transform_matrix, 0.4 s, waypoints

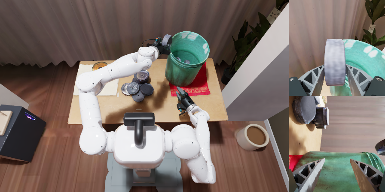R 419 -245 190, 88 47 -7, 6 3 100, 49. L 598 -145 440, 78 -48 -40, -50 -86 6, 33. Camera -191 -34 1238, 47 1 -88, 0 -100 -2
right matrix: -0.470 0.063 0.880 0.419 0.883 0.035 0.469 -0.245 -0.001 0.997 -0.072 0.190; gripper: 0.049
left matrix: 0.373 -0.501 0.781 0.598 -0.156 -0.864 -0.480 -0.145 0.915 0.057 -0.400 0.440; gripper: 0.033

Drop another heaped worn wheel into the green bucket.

right matrix: -0.471 0.062 0.880 0.419 0.882 0.034 0.469 -0.244 -0.001 0.997 -0.071 0.190; gripper: 0.050
left matrix: 0.329 -0.576 0.748 0.599 -0.173 -0.816 -0.552 -0.210 0.928 0.052 -0.368 0.457; gripper: 0.000
